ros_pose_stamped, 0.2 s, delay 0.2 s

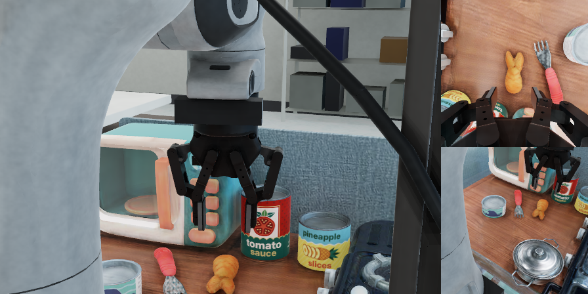R 350 -8 76, 0 0 -100, -27 96 0, 47. Camera -272 -252 332, 90 36 -24, 37 -93 0
pose: {position: {x: 0.3498, y: -0.0075, z: 0.0759}, orientation: {x: -0.134, y: 0.991, z: 0.002, w: 0.000}}
gripper: {position: 0.0473}

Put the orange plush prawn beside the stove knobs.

pose: {position: {x: 0.3459, y: -0.0081, z: 0.0536}, orientation: {x: -0.130, y: 0.992, z: 0.002, w: 0.001}}
gripper: {position: 0.0472}
